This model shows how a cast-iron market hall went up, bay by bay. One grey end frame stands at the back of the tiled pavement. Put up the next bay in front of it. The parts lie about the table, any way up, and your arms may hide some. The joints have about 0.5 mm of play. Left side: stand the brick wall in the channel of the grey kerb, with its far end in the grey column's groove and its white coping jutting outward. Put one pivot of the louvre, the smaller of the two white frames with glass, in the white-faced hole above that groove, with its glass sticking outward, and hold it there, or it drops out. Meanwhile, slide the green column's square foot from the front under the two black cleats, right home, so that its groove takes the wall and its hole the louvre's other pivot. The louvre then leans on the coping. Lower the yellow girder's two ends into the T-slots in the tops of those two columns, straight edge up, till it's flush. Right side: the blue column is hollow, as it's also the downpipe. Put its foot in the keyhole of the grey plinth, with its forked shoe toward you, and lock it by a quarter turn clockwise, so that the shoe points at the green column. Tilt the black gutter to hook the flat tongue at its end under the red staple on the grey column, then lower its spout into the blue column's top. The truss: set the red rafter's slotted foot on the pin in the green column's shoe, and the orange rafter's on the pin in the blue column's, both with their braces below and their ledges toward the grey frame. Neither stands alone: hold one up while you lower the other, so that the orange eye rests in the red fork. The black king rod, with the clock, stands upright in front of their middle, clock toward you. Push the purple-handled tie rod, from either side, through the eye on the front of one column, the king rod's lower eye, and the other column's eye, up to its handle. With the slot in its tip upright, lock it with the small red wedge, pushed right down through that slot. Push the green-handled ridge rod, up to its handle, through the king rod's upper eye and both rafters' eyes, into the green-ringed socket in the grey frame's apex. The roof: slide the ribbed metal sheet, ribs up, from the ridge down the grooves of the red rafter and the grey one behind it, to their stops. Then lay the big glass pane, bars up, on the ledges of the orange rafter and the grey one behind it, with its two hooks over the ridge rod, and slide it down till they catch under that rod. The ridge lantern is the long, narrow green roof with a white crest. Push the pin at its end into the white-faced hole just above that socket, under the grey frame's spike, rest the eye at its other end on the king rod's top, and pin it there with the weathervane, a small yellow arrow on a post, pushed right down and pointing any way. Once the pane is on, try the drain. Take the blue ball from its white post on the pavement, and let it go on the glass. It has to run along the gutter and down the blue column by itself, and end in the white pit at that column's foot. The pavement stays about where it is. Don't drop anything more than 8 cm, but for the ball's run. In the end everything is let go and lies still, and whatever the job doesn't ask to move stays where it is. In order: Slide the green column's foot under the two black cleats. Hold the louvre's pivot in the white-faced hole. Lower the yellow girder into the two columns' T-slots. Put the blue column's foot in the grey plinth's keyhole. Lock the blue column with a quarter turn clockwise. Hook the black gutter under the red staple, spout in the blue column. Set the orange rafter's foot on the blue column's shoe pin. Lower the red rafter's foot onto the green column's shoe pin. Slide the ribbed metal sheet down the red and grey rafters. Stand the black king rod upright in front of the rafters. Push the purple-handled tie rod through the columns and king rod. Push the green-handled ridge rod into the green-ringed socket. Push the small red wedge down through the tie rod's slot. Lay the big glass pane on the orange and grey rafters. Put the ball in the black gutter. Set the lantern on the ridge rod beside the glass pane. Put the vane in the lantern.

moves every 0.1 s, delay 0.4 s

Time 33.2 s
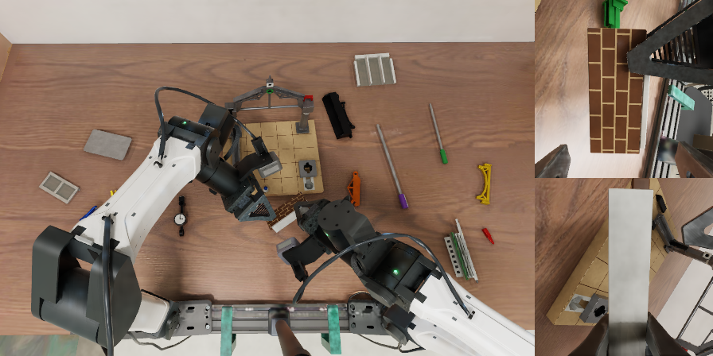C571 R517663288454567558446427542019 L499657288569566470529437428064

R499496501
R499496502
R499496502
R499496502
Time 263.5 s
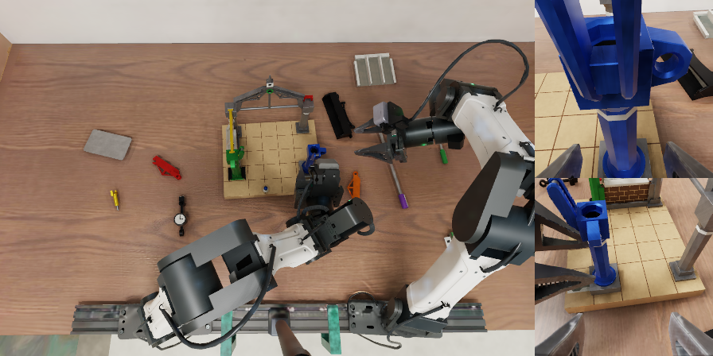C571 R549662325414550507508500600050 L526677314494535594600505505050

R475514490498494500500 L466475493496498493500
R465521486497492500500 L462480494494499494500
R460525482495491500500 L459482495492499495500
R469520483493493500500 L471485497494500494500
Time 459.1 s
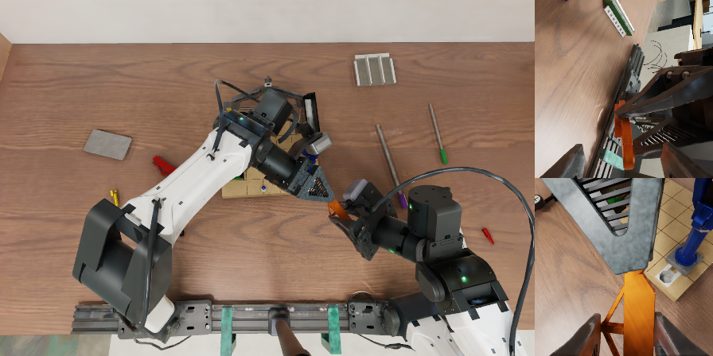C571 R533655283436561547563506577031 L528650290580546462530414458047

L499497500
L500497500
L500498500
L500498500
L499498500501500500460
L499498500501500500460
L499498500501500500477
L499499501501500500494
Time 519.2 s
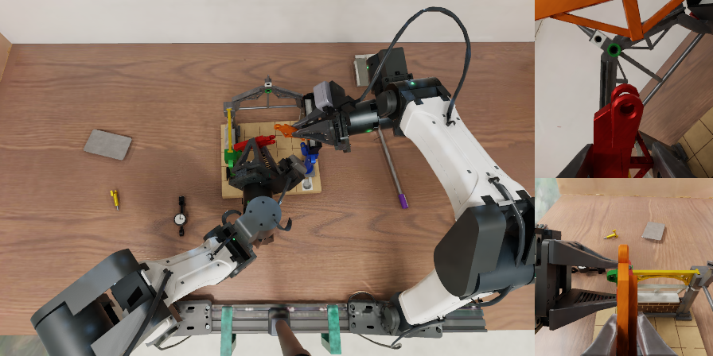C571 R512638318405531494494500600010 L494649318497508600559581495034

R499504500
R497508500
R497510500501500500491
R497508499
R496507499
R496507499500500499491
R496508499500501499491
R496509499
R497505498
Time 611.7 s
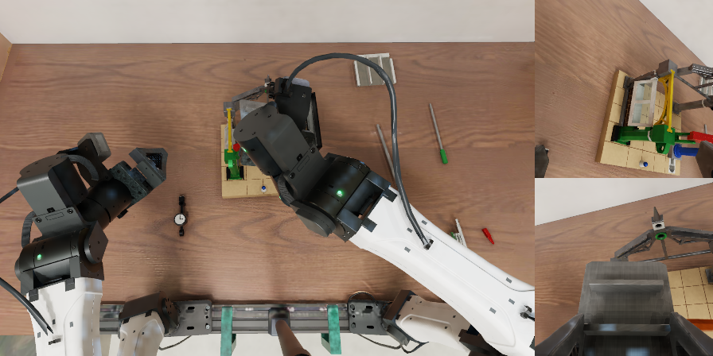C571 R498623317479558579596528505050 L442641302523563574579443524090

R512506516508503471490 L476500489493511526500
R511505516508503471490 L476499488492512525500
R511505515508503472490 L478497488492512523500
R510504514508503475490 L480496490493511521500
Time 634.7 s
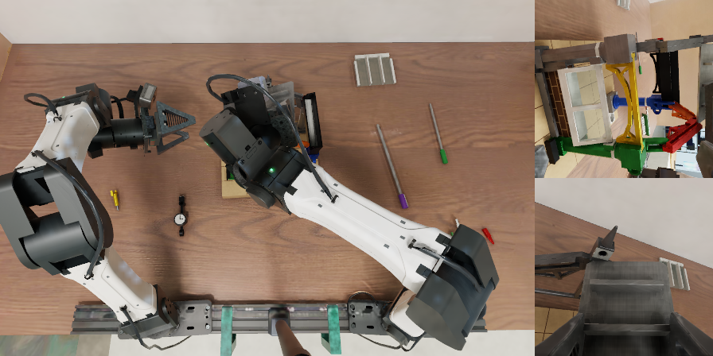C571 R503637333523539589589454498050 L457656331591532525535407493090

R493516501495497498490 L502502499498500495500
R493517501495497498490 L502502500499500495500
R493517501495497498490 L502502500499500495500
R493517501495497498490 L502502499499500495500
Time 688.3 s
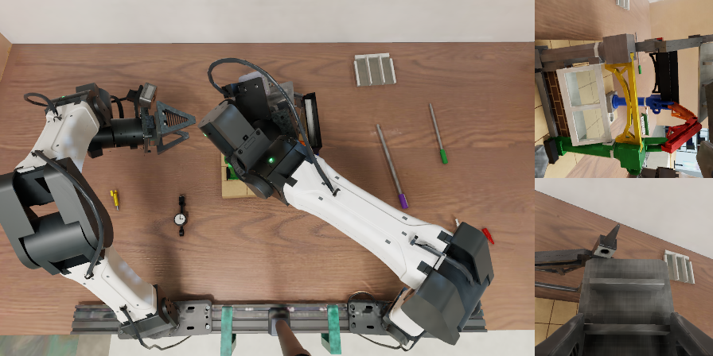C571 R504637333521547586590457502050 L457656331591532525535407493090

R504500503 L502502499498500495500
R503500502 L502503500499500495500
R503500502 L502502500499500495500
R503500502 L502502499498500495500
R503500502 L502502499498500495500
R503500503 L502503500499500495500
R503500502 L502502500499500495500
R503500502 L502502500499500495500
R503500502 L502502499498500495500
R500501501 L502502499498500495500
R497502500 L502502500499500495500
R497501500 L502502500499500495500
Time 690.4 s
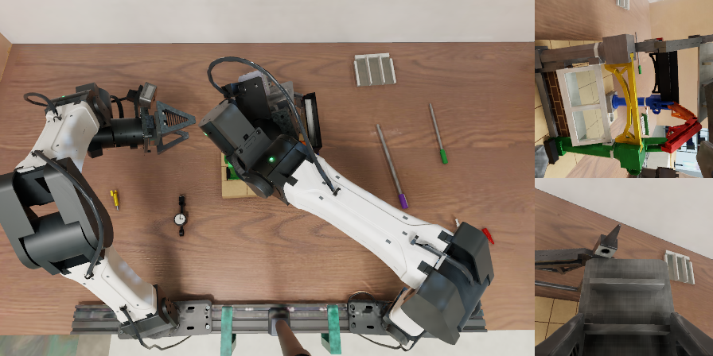C571 R503637333521547586590456503050 L457656331591532525535407493090

R490504498 L502503499498500495500
R490504498 L502503500499500495500
R492504500 L502503500499500495500
R492504500 L502503499498500495500
R492504500 L502503499498500495500
R492504500 L502503499498500495500
R493504500 L502503499499500495500
R493504500 L502503500499500495500
R493504500 L502503499498500495500
R493504500 L502503499498500495500
R493504500 L502503499498500495500
R494504500 L502503499498500495500
R496502500 L502503500499500495500
R497502499 L502503500499500495500
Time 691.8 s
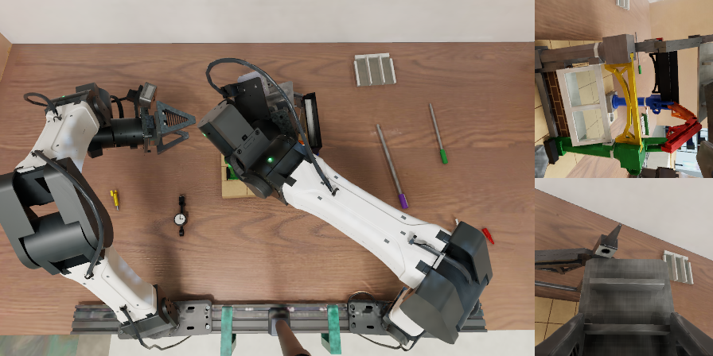C571 R503637333521546586589455502050 L457656331591532525535407493090

R497502499 L502503499498500495500
R498501500 L502503499498500495500
R498501500 L502503499498500495500
R497502500 L502503500498500495500
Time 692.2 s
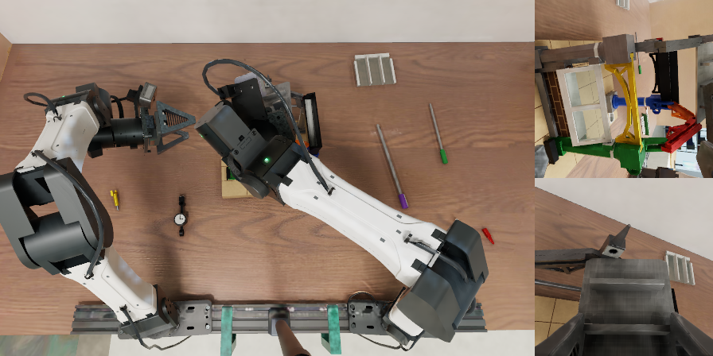C571 R502638333521547586589455503050 L457656331591532525535407493090

R497501499 L502503500499500495500
R498501499 L502503500499500495500
R498501500 L502503499498500495500
R498501499 L502503499498500495500
R498501499 L502503499498500495500
R496502500 L502503499498500495500
R495503500499500499490 L502503500499500495500
R493503500499500498490 L502503500499500495500
R494503500500500497490 L502503499498500495500
R495502500500500497490 L502503499498500495500
R496501500501500496490 L502503499498500495500
R497501500500500497490 L502503500499500495500
L502503500499500495500
L502503499498500495500
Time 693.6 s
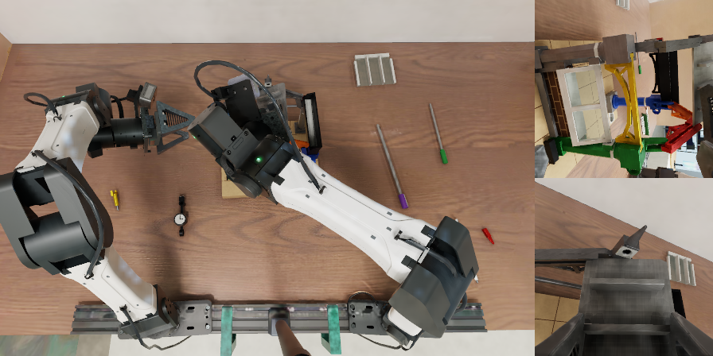C571 R500639333521547586588452504050 L457656331591532525535407493090

L502503499498500495500
R501498499 L502503499498500495500
L502503499498500495500
L502503500499500495500
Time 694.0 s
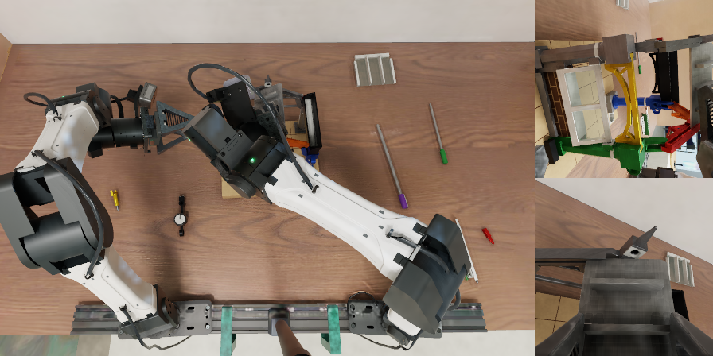C571 R498639333522546586587451504050 L457656331591532525535407493090

L502503500499500495500
R501499500 L502503499498500495500
L502503499498500495500
R501498500 L502503499498500495500
L502503499499500495500
L502503500499500495500
L502503499498500495500
L502503499498500495500
R499500500 L502503499498500495500
R496502500 L502503499498500495500
R494503500501501499490 L502503500499500495500
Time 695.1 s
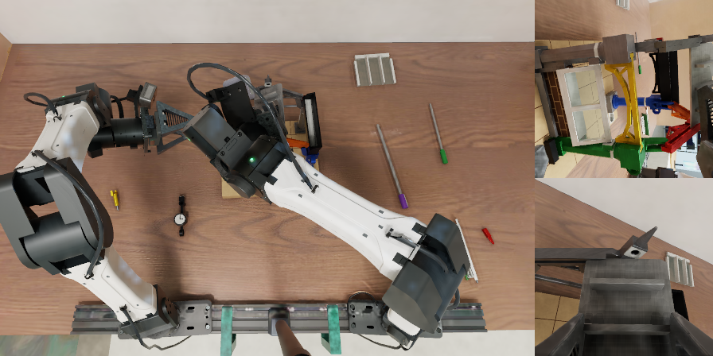C571 R498639333522547586587451504050 L457656331591532525535407493090

R492504500 L502503500499500495500
R490506501 L502503499498500495500
R491506501 L502503499498500495500
R494504501 L502503499498500495500
R494504501501501501490 L502503500498500495500
R492505501 L502503500499500495500
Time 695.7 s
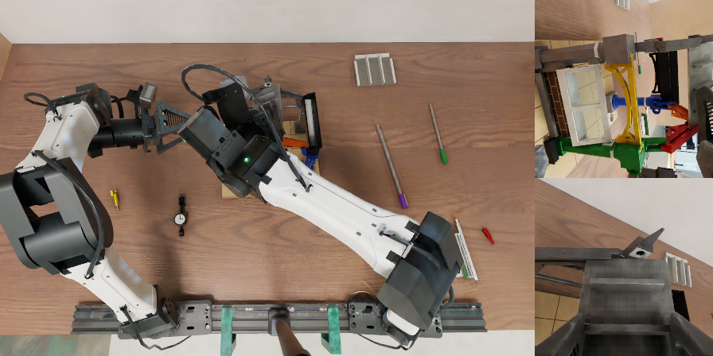C571 R497640333524546586585448504050 L457656331591532525535407493090

R493505501 L502503500499500495500
R493505501 L502503499498500495500
R494505501 L502503499498500495500
R494505501 L502503499498500495500
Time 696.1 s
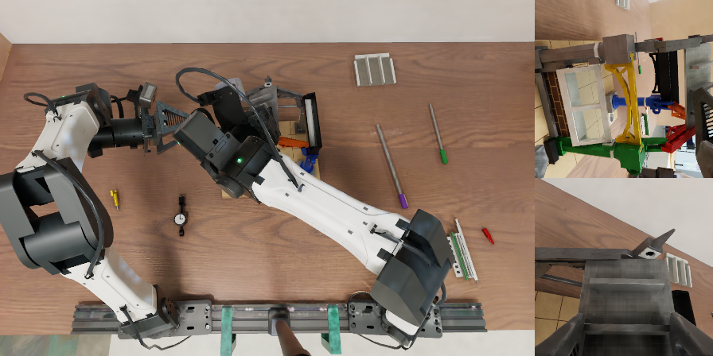C571 R495641333525545586585447503050 L457656331591532525535407493090

R494505501 L502503500498500495500
R494504501 L502503500499500495500
R494504501 L502503500499500495500
R494504501 L502503499498500495500
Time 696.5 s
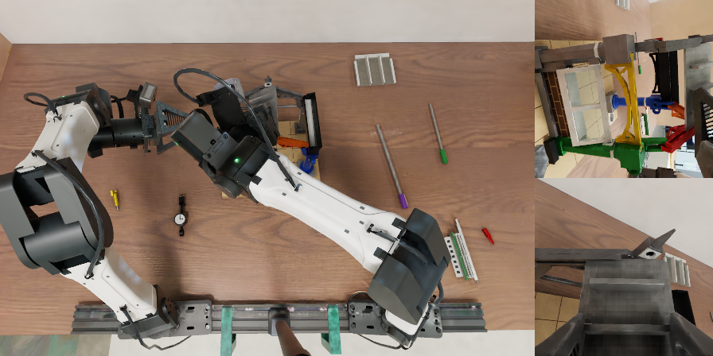C571 R495641333526544586585447502050 L457656331591532525535407493090

R494504501 L502502499498500495500
R494504501 L502502499498500495500
R494504501 L502503500499500495500
R494504501 L502503500499500495500
R494504501 L502503499498500495500
R494504501 L502502499498500495500
R494504501 L502503500499500495500
R494504501 L502503500499500495500
R492506501499498502490 L502503499498500495500
R489507500499498502490 L502502499498500495500
R487508500499497502490 L502502499498500495500
R484509500498497503490 L502503500499500495500
R485509500498497502490 L502503500499500495500
R485508500499497502490 L502503500499500495500
R486508500498496502490 L502502499498500495500
R486508500498495502490 L502503499498500495500
R486508500498495502490 L502503499498500495500
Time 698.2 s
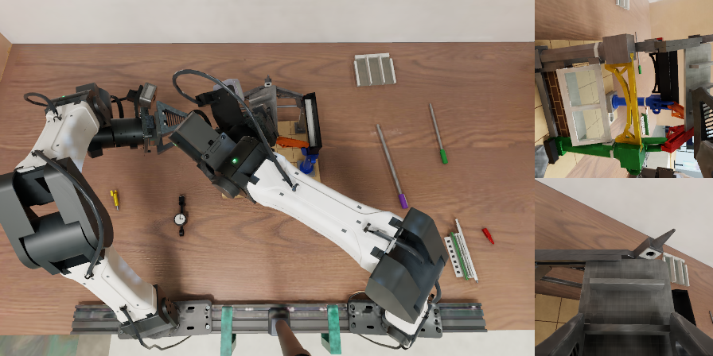C571 R495641333527543586585447500050 L457656331591532525535407493090

R486508500498495502490 L502503500499500495500
R486508500498495502490 L502503500499500495500
R486508500498495502490 L502502499498500495500
R486508500498495502490 L502502499498500495500
R487508500498495502490 L502503500499500495500
R486508500498495502490 L502503500499500495500
R486508500498495502490 L502503499498500495500
R487508500498495502490 L502503499498500495500
R487508500498495502490 L502503499498500495500
R487508500497495502490 L502503500499500495500
R489507499498496502490 L502503500499500495500
R491505498499496503490 L502502499498500495500
R489507498498496502490 L502503499498500495500
R486508498498496502490 L502503500499500495500
R484509498498496502490 L502503500499500495500
R482510498498496502490 L502502499498500495500
R482510498498496503490 L502503499498500495500
R482510498498495503490 L502503499499500495500
R482510498498495502490 L502503500499500495500
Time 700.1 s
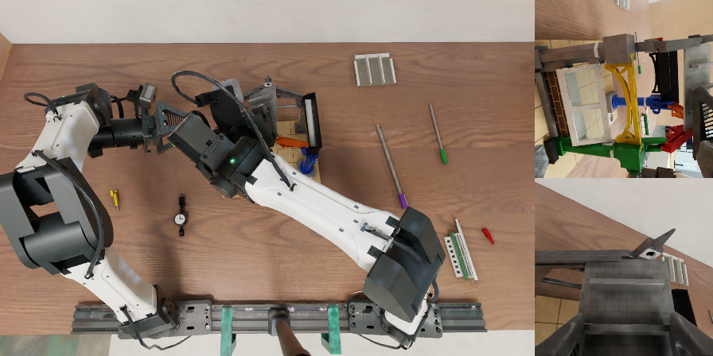C571 R495641333528543586585447499050 L457656331591532525535407493090

R482510498497495502490 L502503499498500495500
R482510498497495502490 L502503499498500495500
R482510498497495503490 L502502499498500495500
R483510498497494503490 L502502500499500495500
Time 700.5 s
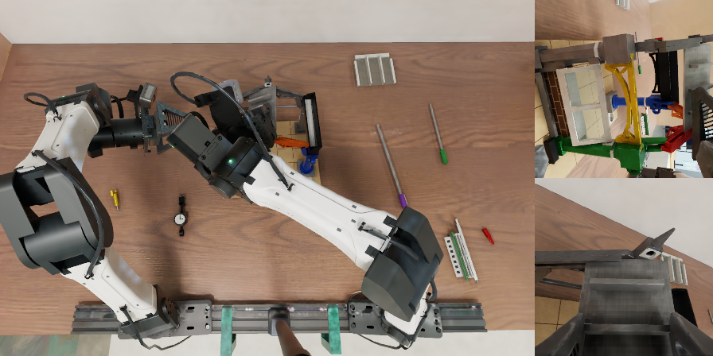C571 R495641333529542586585447498050 L457656331591532525535407493090

R483510498497494502490 L502503500499500495500
R483510498497494502490 L502503500499500495500
R483510498497494502490 L502502499498500495500
R483510498497494502490 L502503499498500495500
R483510498497494502490 L502503500499500495500
R483510498497494502490 L502502500499500495500
R483510498497494502490 L502502499498500495500
R483510498497494502490 L502503499498500495500
R487508500497494503490 L502503500499500495500
R491507501497494503490 L502503500499500495500
R492506501497494503490 L502502499498500495500
R495505500496494503490 L502502499498500495500
R497504500496494503490 L502503500499500495500
R498503499496494503490 L502503500499500495500
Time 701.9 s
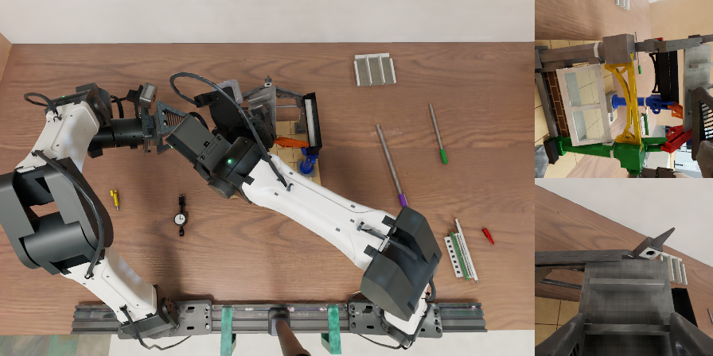C571 R495641333529542586585447497050 L457656331591532525535407493090

R499501499496494503490 L502503499498500495500
R501500499496494503490 L502503499498500495500
R503499499496494503490 L502502499498500495500
R503499499496495503490 L502503500499500495500
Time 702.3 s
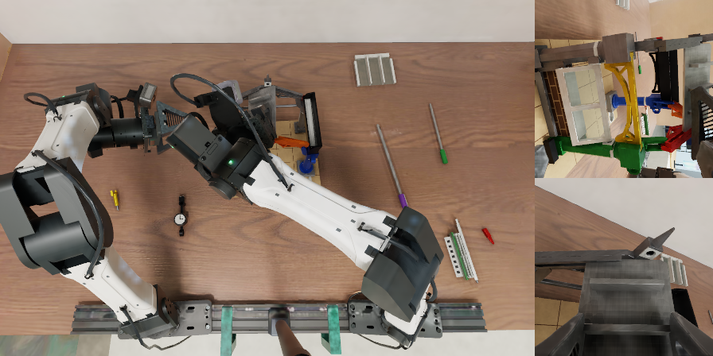C571 R495641333528541587585447498050 L457656331591532525535407493090

R502499499497496503490 L502502500499500495500
R504498499498498502490 L502503499498500495500
R505498499498498502490 L502503499498500495500
R506497499 L502503500499500495500
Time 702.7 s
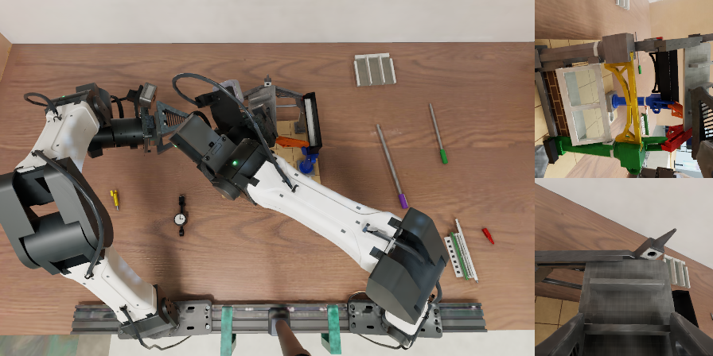C571 R494641333525543587585448502050 L457656331591532525535407493090

R506497499 L502503500499500495500
R506497499 L502503499498500495500
R507497499 L502502499498500495500
R507496499 L502503499498500495500
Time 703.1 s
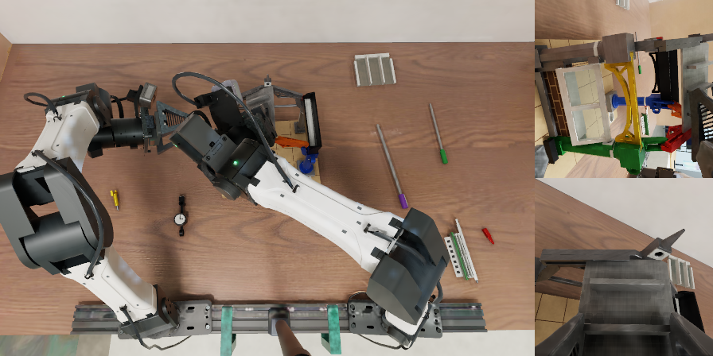C571 R494642333524544586585448503050 L457656331591532525535407493090

R507496499 L502503500499500495500
R507496499 L502502500499500495500
R507496499 L502502499498500495500
R508496499 L502503499498500495500
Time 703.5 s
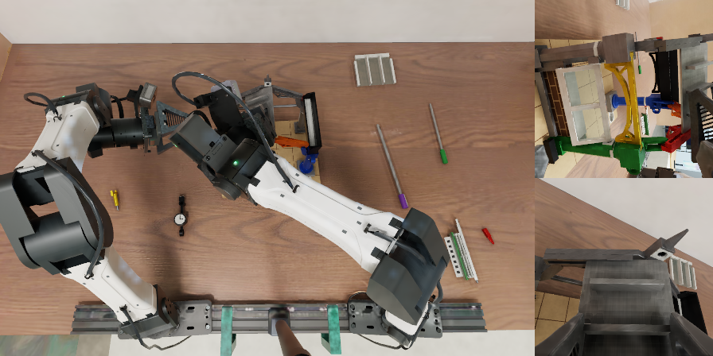C571 R493642333523545586586448504050 L457656331591532525535407493090

R508496499 L502503500499500495500
R508496500 L502503500499500495500
R508496500 L502503499498500495500
R507497500 L502502499498500495500
R509496499 L502503500499500495500
R510495498 L502503500499500495500
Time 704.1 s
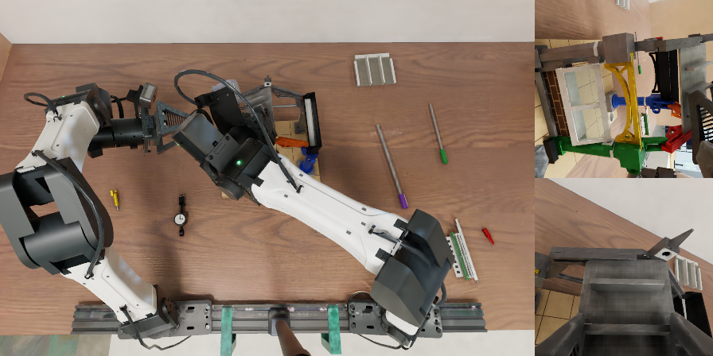C571 R493642333520547586586450507050 L457656331591532525535407493090

R509496499 L502503499498500495500
R507497500 L502502499498500495500
R507497500 L502503499498500495500
R507496500 L502503500499500495500
R507496500 L502503500499500495500
R507496500 L502503499498500495500
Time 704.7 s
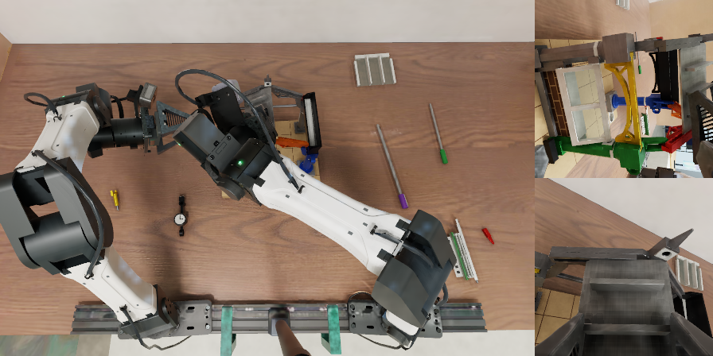C571 R493642333520547586587451507050 L457656331591532525535407493090

R507496500 L502503499498500495500
R507496500 L502503500498500495500
R507497500 L502503500499500495500
R507497500 L502503500499500495500
R507497500 L502502499498500495500
R506497500 L502502499498500495500
R506497500 L502502500499500495500
R507497500 L502503500499500495500
R507497500 L502503500499500495500
R502498499502502499490 L502502499498500495500
R498500498503503498490 L502502499498500495500
R498500498503503498490 L502503499498500495500
R495501498503503498490 L502503500499500495500
R493503499503503498490 L502503500499500495500
R491503500503502498490 L502503500498500495500
R490505500502502498490 L502502499498500495500
R487506500 L502502499499500495500
R486507500 L502503500499500495500
R487507499 L502502500499500495500
R488507499 L502502499498500495500
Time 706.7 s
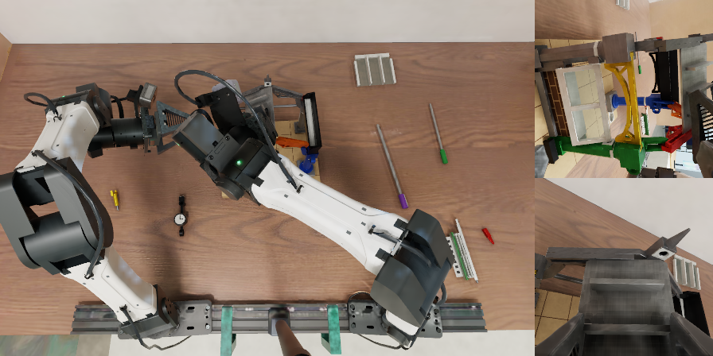C571 R493642333521546586586449506050 L457656331591532525535407493090

R488506499 L502503499498500495500
R488506499 L502502500499500495500
R488506499 L502503500499500495500
R488506499 L502503499498500495500
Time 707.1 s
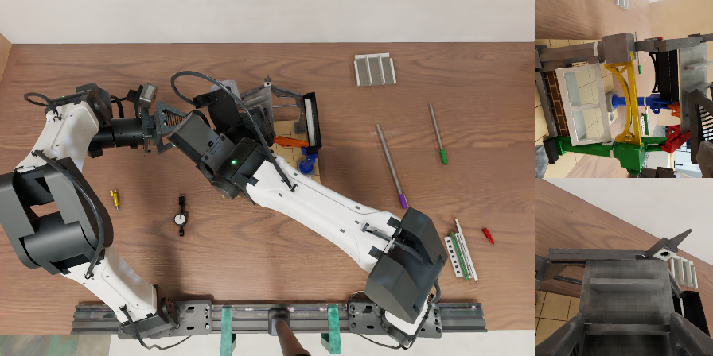C571 R493642333523545586586449504050 L457656331591532525535407493090

R488506499 L502502499498500495500
R490505499 L502502499498500495500
R494503500 L502503500499500495500
R497501500 L502503500499500495500
R498501499 L502503500499500495500
L502502499498500495500
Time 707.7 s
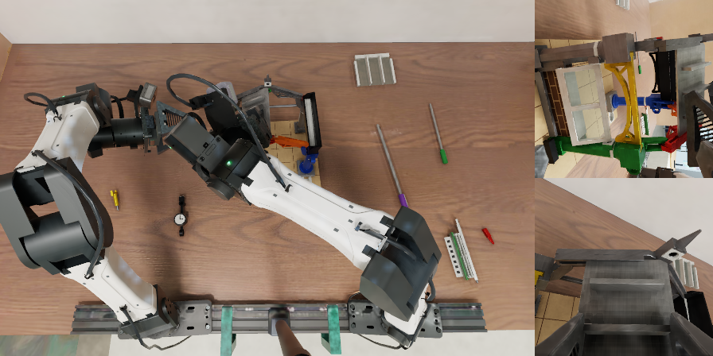C571 R491643333523545586585448504050 L457656331591532525535407493090

L502503499498500495500
L502503500499500495500
L502502500499500495500
L502502499498500495500
L502503499498500495500
R496502499 L502502500499500495500
R494503500 L502502500499500495500
R492504500 L502503500498500495500
R492504500 L502502499498500495500
R495502500 L502502500499500495500
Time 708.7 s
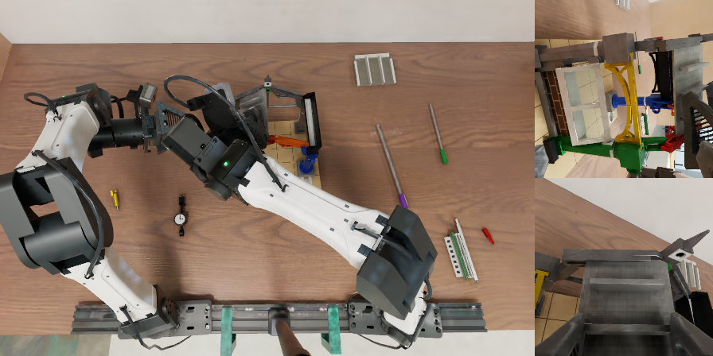C571 R490644333523545586585448504050 L457656331591532525535407493090

R496501500500500500490 L502502500499500495500
R495502500 L502502500499500495500
R495502500 L502503500498500495500
R495502500 L502502499498500495500
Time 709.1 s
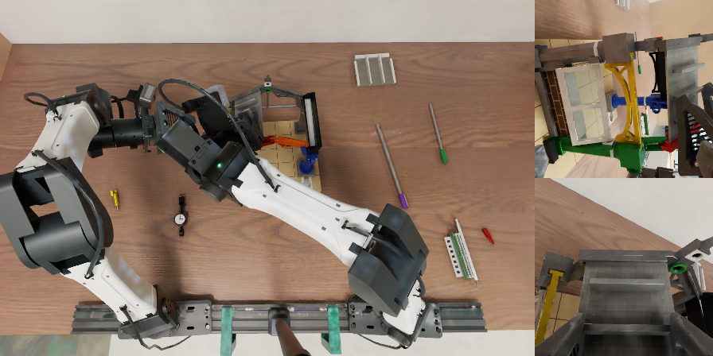C571 R487646333522545586586448505050 L457656331591532525535407493090

R495502499 L502502500499500495500
R496502499 L502502500499500495500
R496502499 L502502500499500495500
R496502499 L502503500498500495500
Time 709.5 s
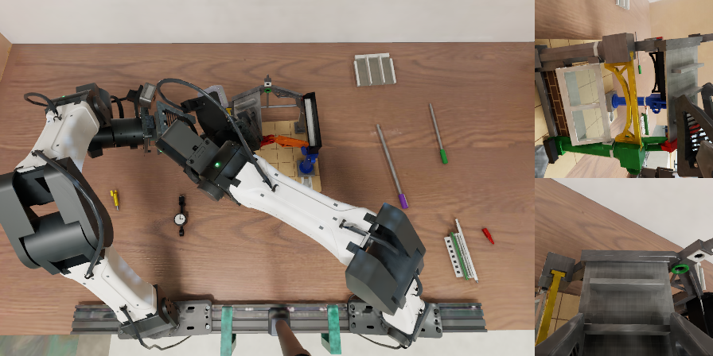C571 R487646333523545586586448504050 L457656331591532525535407493090

R496502499 L502502500498500495500
R496502499 L502502500499500495500
R496502499 L502503500499500495500
R496502499 L502503499499500495500
R496502499 L502502499498500495500
R496502500 L502503499498500495500
R496502499 L502503499498500495500
R497502499 L502503500499500495500
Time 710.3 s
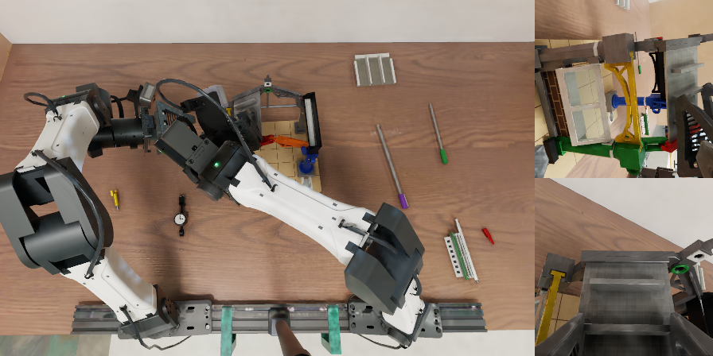C571 R487646333523545586586448504050 L457656331591532525535407493090

R497502500 L502503500499500495500
R497502500 L502503499498500495500
R497502499 L502503499498500495500
R497502500 L502503499498500495500
R498501500 L502503500499500495500
R499501500 L502503500499500495500
R499501500500499500520 L502503499498500495500
R499501500500499500520 L502503499498500495500
R499501500499499500517 L502503499498500495500
R504497500 L502503500499500495500
R505495501 L502503500499500495500
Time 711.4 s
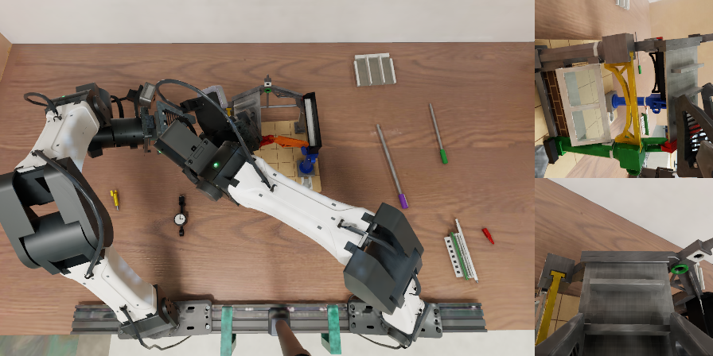C571 R487646333524544587586448503051 L457656331591532525535407493090

R505495501 L502503499498500495500
R505495501 L502503499498500495500
R505495501 L502503499498500495500
R505495501 L502503500499500495500
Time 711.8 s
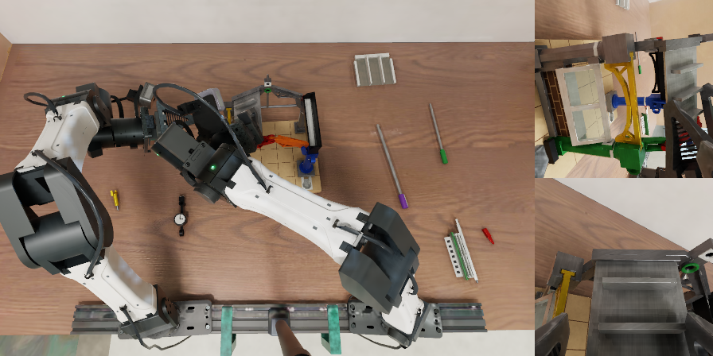C571 R485647332523544587585448504069 L457656331591532525535407493090

R505495501 L502503500499500495500
R504495501 L502503499498500495500
R504495501 L502503499498500495500
R503495501 L502503499498500495500
R503495501 L502503500499500495500
R503495501 L502503500499500495500
R503495501 L502503499498500495500
R503495501 L502503499498500495500
R503495500 L502503499498500495500
R502495500 L502503499499500495500
R502493497 L502503500499500495500
R501491493 L502503499498500495500
R499486486 L502503499498500495500
R496479480503502503500 L502503499498500495500
R493469475505502505500 L502503500498500495500
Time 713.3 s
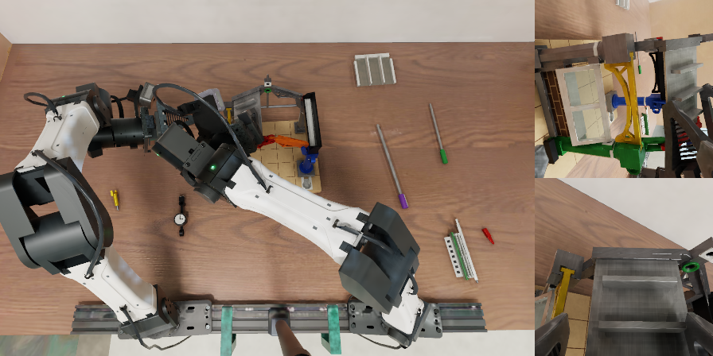C571 R486647332523545586585447505069 L457656331591532525535407493090

R492462475506503507500 L502503500499500495500
R497453478506502508500 L502503500499500495500
R502445482505502509500 L502503499498500495500
R518437488502501509500 L502503499498500495500
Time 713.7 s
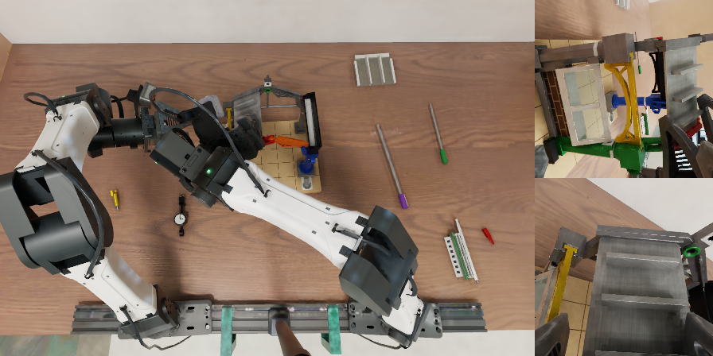C571 R485647326524548584582443509069 L457656331591532525535407493090

R529428492500499512500 L502503499498500495500
R537424490498496513500 L502503500499500495500
R541426488496493512500 L502503500499500495500
R544434486496491510500 L502502499498500495500
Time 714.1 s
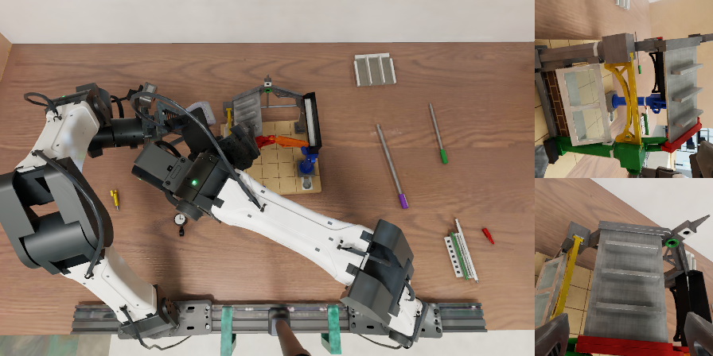C571 R485637319524550583582443511069 L457656331591532525535407493090

R542443483495489508500 L502502499498500495500
R524469478494486506500 L502503500499500495500
R507492477493485506500 L502503500499500495500
R492518478491486504500 L502503499498500495500
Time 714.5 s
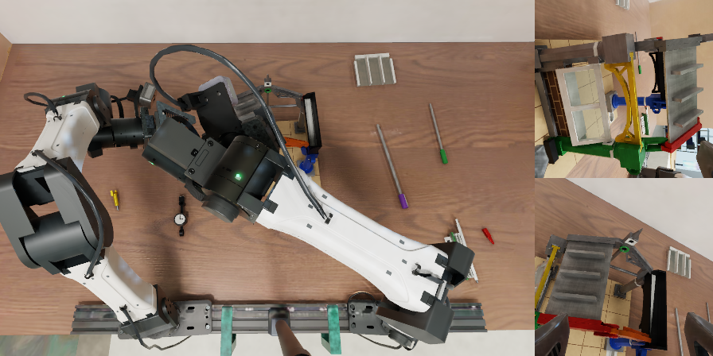C571 R496616315512557582588455518069 L457656331591532525535407493090

R485534480490487502500 L502503499498500495500
R482539481490489502500 L502503499498500495500
R483538477491489503500 L502503500499500495500
R486534475492489504500 L502503500499500495500
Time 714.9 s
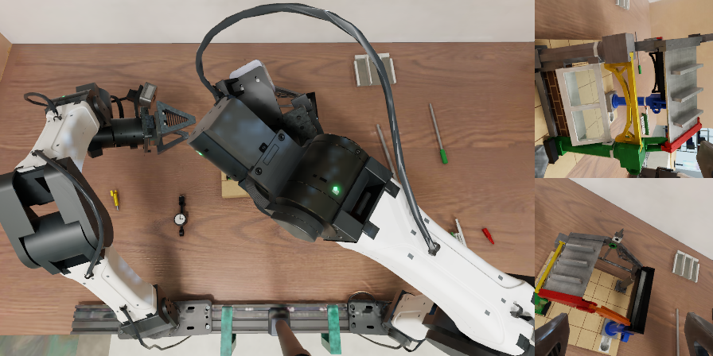C571 R502608308497562578588464532069 L457656331591532525535407493090

R488531475493490504500 L502502499498500495500
R486531476493491504500 L502503499498500495500
R484533478493491504500 L502503500499500495500
R485532480493492503500 L502503500499500495500
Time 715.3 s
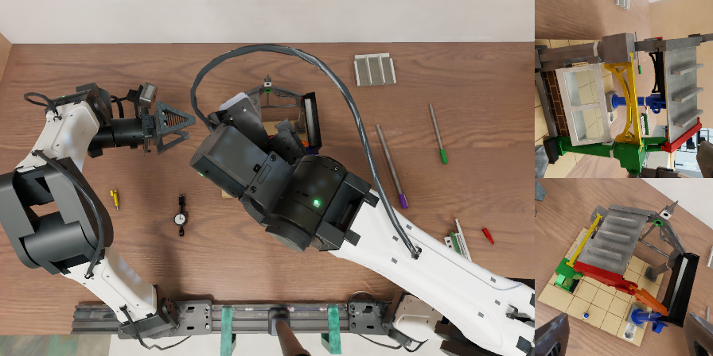C571 R495623302487570570584470545069 L457656331591532525535407493090

R481529485493493503500 L502503499498500495500
R475526490494494503500 L502503499498500495500
R470529493494495503500 L502503499498500495500
R469538493494495500500 L502503499499500495500
